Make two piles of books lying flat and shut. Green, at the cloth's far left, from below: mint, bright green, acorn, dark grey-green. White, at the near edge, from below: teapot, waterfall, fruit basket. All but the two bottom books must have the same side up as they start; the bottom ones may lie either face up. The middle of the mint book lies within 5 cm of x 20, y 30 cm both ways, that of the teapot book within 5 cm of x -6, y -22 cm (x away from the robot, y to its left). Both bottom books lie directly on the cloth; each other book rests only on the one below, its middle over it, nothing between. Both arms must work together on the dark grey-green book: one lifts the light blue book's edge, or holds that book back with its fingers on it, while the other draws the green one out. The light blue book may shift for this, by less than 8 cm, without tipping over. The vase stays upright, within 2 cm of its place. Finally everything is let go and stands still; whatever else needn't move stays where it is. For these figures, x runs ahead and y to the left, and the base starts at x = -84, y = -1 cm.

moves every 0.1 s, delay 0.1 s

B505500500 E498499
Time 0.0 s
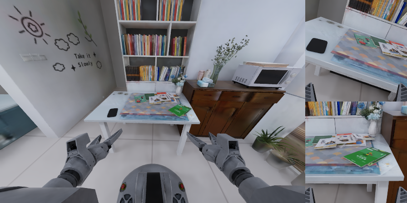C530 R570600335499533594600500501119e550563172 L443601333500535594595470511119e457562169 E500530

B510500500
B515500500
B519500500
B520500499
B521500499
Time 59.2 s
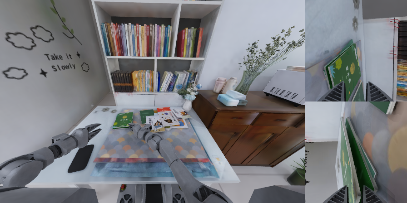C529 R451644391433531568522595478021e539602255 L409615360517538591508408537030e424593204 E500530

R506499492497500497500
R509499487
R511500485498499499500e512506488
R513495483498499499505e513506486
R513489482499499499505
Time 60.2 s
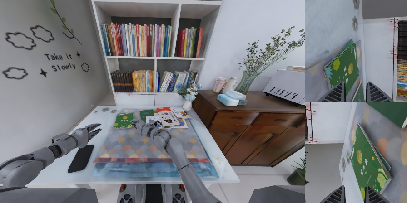C529 R460628383434534567524594477029e544605246 L409615359517538591508408537030e424593204 E500530

R499503497
R499501498
hold
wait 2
R514500495500504500500
R529499491500507500500
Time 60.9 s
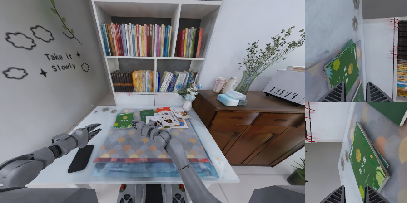C529 R461628382434534567524594476029e545605244 L409615359517538591508408537030e424593204 E500530

R532502492499508500500
R532503491499508499500
R535502490499509499500
R531502492499508499500
R531502491499508499500
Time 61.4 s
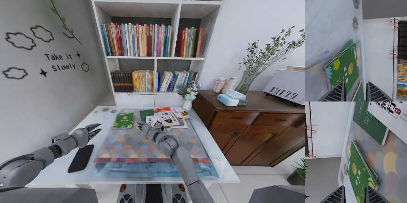C529 R475628377443534575521594473029e547604232 L409615360517538591508408537030e424593204 E500530

R536500491499510499500
R532501491499509500500e496494474
R532502492499508500500
R535501493500508500500
R531500494500507500500
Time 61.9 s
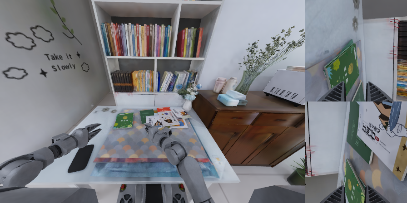C529 R491628373454536581518593469029e547602220 L409615360517538591508408537030e424593204 E500530

R532502495499507499500
R537501498499507499500
R532502499500506500500
R531503500500506500500e500497492
R535503502500506500500e500498495
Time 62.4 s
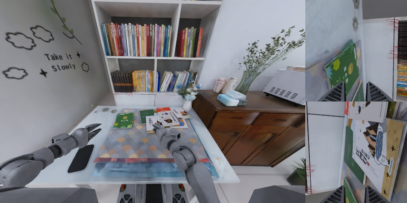C529 R507628372463537585515593467029e548600214 L409615359517538591508408537030e424593204 E500530

R531501503500505500500
R528501505500503500500
R531503508500503500500
R530503508
R529502510501502500500
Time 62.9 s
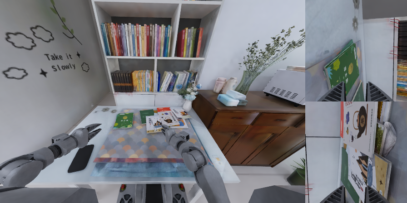C529 R524631374470538588513593465029e551601213 L409615360517538591508408537030e424593204 E500530

R532502513501502500500
R531502512501502500500
R530501513501502500496
R532502513501502500500
R531501513501502500500
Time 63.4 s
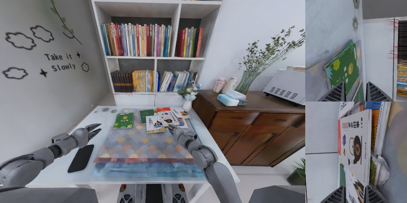C529 R540633378473537589511593464027e556603217 L409615360517538591508408537030e424593204 E500530

R528503513500502500500
R524503514
R521503513501501499500
R512500508e499502508
R506502509e497502509
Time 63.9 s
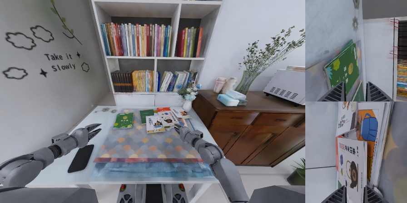C529 R553635383476538589510593464025e561605223 L409615360517538591508408537030e424593204 E500530

R505504511
R506504512501501500500
R504501509
R502501508
R500502508
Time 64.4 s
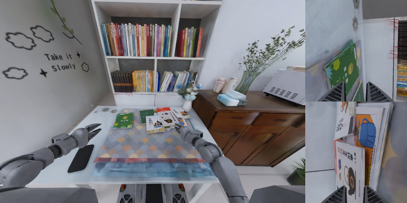C529 R554638387476537590510593464025e561605226 L409615360517538591508408537030e424593204 E500530

R499502507
R498501507
R498501507
R498501507
R498501506
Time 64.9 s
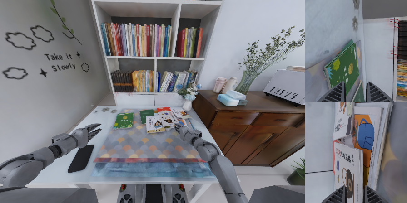C529 R554640389476537590510593464025e561606228 L409615360517538591508408537030e424593204 E500530

R499499505
R500498504
R500498503
R500498503
R500497503
R500497503
R499498502
